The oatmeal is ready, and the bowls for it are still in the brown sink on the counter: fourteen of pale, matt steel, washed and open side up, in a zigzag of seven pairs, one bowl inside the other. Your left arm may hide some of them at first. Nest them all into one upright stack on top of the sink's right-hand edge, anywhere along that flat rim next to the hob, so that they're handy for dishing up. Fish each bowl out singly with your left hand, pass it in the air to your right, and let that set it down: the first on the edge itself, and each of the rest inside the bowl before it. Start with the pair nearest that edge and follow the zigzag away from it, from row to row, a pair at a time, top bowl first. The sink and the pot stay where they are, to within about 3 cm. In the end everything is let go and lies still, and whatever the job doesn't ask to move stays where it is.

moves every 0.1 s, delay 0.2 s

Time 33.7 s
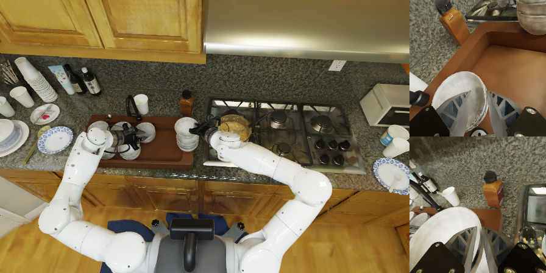C556 R494719419457550575590532530004e590671317 L427751423551565557551531420023e380706300

hold
L500502500
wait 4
R500507499 L501504500
R500513499 L503507501
R499521498499500499497 L504512502
R499524498 L506514502
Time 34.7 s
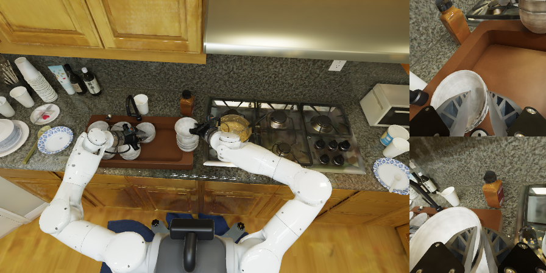C556 R494721419457550575590532531004e590671318 L427752423551564557551531420023e380707300

R498524497499499499497 L505515502
R499522497 L505514502
R499514499 L503511501
R499509499 L502507500
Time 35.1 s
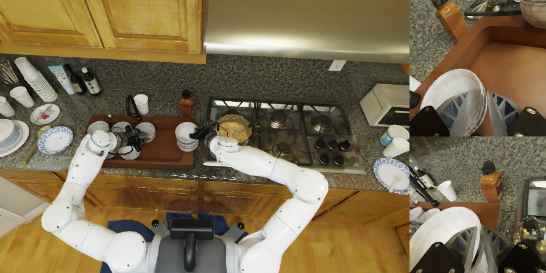C556 R494730418457551575590531531004e589674319 L429758424551564557551531420023e381708301

R499504499499500500523 L501503500499500501477
R500502499499500500523 L500501500499500501477
R500500499500500500516 L500500500500500500488
hold
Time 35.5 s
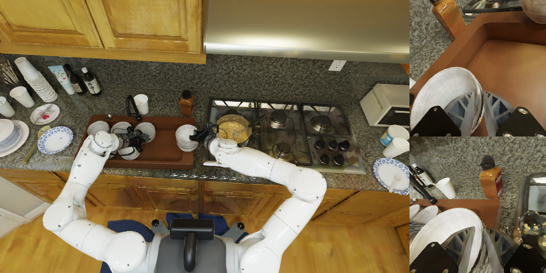C556 R494732418457552574590531531024e589675320 L430760424551565556551531419003e381709302

hold
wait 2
R502494497 L499491500
R503489495 L500482500
R503479491 L502465499
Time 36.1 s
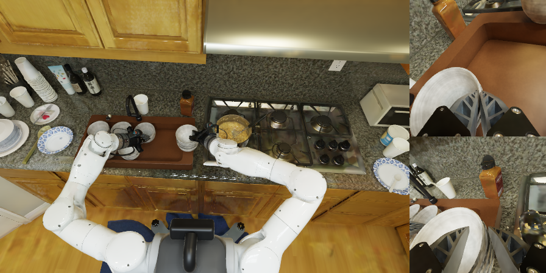C556 R494732418457552574590531531026e590674319 L430759424551565556551530419003e381708302

R503473488 L505454496501501500497
R490465488502500499500 L516451484502504499497
R478462489503500497500 L525454472502507498497
R464463487503499497500 L531457466502508498497
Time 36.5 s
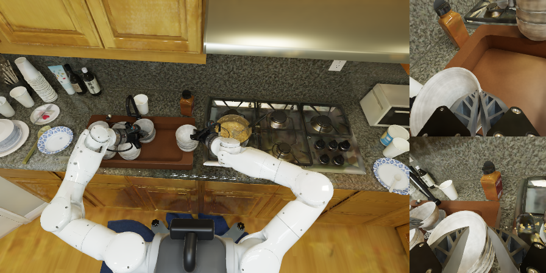C556 R495722414458552575591531529026e590670317 L432744421552565555549530418003e380705300

R460467488502499497500 L532457465502508498497
R456473488 L533458463502508498497
R454478487 L532458463502507498497
R458483487 L530461465502507498497
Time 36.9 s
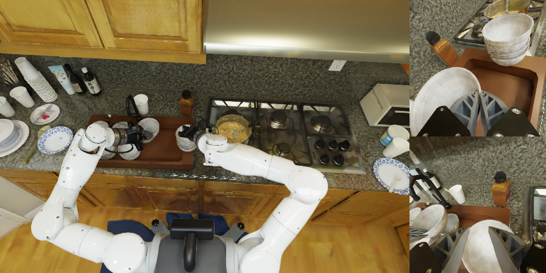C556 R479710409460552575591526531026e580663319 L444728406560563550541530414003e378702295

R463485489 L528463467502507499497
R474488493 L520472476502505499497
R481492494 L515479484502504499497
R491495498 L506490492e501503502
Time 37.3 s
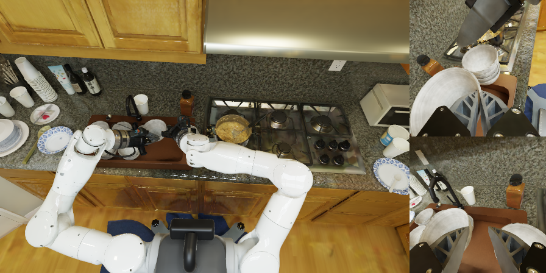C556 R465704405459552575591526531026e570658322 L455714393565560546534530411003e377700292

R496498499 L503495497
L502499500
L502499499
hold
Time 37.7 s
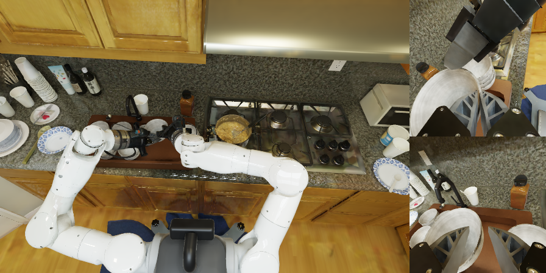C556 R463704404459552575591526531026e567657323 L456712391566560545533531411003e377700292

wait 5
R497502504502500500500
R493504507504500501500
R494514508503500500500
R497520508
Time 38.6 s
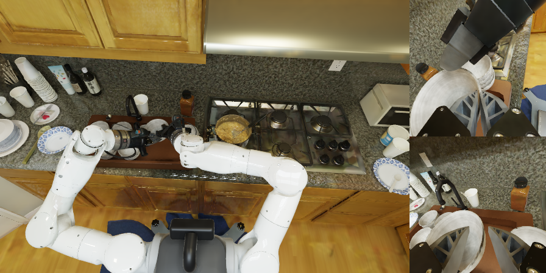C556 R462703405459549577591526532026e567658323 L457712391566560545533531411003e377700292

R499518506
R500512505
R500506503501500500474
R500503501500500500474
